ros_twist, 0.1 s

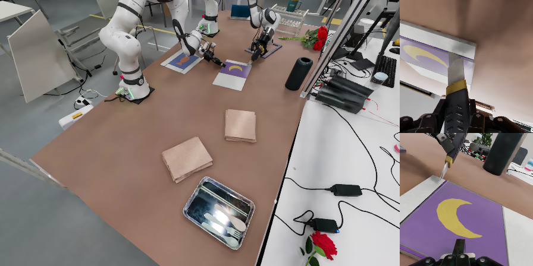R 377 29 24, 92 11 -37, 27 -86 42, 0. L 564 156 83, -6 -87 -48, 93 13 -35, 32. Camera 819 -1102 767, -30 51 -80, 87 50 -1

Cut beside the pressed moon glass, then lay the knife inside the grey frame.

right_twist: {linear: {x: 0.000, y: 0.000, z: 0.000}, angular: {x: 0.00, y: 0.00, z: 0.00}}
right_gripper: {position: 0.000}
left_twist: {linear: {x: 0.069, y: 0.007, z: 0.005}, angular: {x: -0.01, y: -0.06, z: -0.02}}
left_gripper: {position: 0.000}
